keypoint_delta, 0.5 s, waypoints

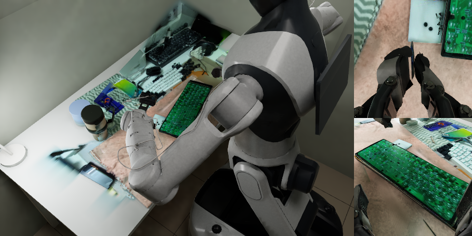R 174 973 1053, -96 11 -28, -28 -1 96, 119. L -128 1027 850, 7 76 65, 96 12 -26, 3. Camera 1107, 0 76 65, 100 0 0

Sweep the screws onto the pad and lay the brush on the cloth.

R500500500501500496499500504 L541518475411511482424499479
